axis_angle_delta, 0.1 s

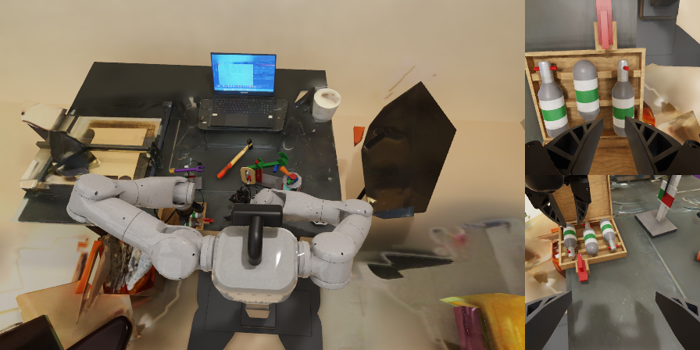R 299 140 97, 17 72 -67, 97 -23 0, 85. L 260 330 63, -1 12 -99, -100 1 1, 31. Camera -198 -22 1261, 50 2 -86, 5 -100 1

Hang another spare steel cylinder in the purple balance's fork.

right position: 0.0 0.0 0.0; rotation: -0.57 -0.14 -0.81 0.1; gripper: 8.6
left position: 0.5 -0.2 0.0; rotation: -0.63 -0.77 -0.01 10.4; gripper: 3.0
